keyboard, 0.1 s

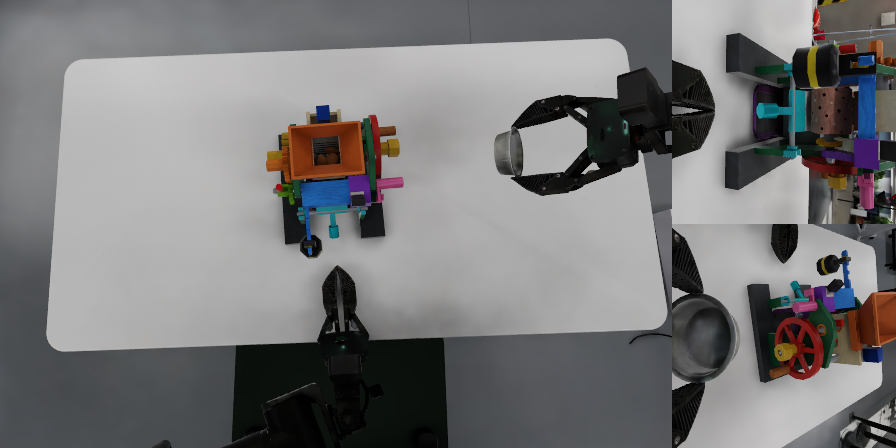R 261 665 221, -73 69 5, 7 0 100, 78. L -5 840 49, -8 29 95, 100 0 8, 0. Camera 867, -1 99 17, 100 1 0

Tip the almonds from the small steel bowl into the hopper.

R> d10 f8 l3 x14
